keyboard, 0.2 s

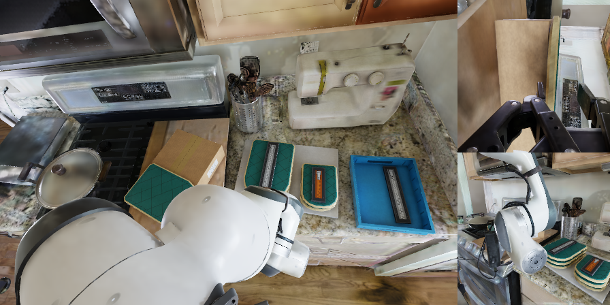R -213 706 249, -87 16 46, -13 -99 9, 41. Camera 847, -13 83 54, 99 15 0

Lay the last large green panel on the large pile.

> a1
